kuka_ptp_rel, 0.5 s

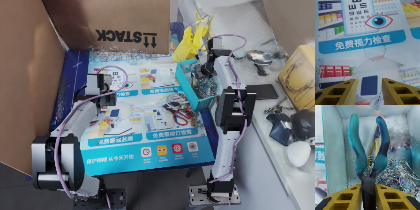R joints -3 126 116 -55 -9 -13, 530 -236 135, 44 13 -89, 22 -98 -3, 14. L joints -3 86 59 -20 1 0, 409 207 141, 67 -5 -74, -6 -100 1, 27. Camera -114 12 837, 56 -3 -83, -4 -100 1

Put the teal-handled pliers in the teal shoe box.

R: PTP_REL {A1 0.74, A2 8.81, A3 11.43, A4 -4.80, A5 0.12, A6 0.29}
R: GRIP(0.0)
L: PTP_REL {A1 5.92, A2 2.84, A3 4.38, A4 -5.57, A5 9.69, A6 11.07}
L: GRIP(28.4)
